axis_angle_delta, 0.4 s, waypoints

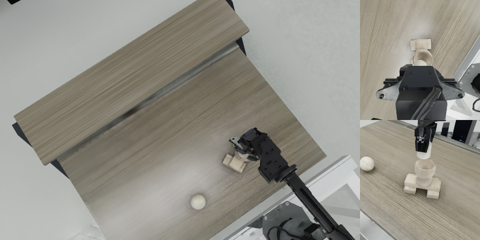R 261 8 132, -1 -2 -100, -90 -44 2, 28. Camera 284 185 934, 16 -10 -98, -53 -85 0

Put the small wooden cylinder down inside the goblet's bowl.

position: -0.5 -1.1 -0.4; rotation: 0.31 -0.04 -0.95 1.6; gripper: 1.8
